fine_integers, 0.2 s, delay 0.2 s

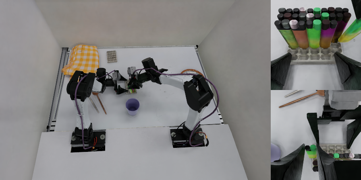R 297 50 118, -10 91 -41, 99 10 -2, 22. L 360 74 27, 9 -98 -16, -100 -9 0, 90. Camera -153 38 917, 47 -3 -88, -4 -100 2
29725,5009,11768,-14238,-15600,-9022,2161,35982,7400,2698,14020,-12806,11914,9014

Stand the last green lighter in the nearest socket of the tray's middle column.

30612,4807,11323,-13721,-15622,-9460,712,35959,7570,1732,14513,-12686,11727,8964
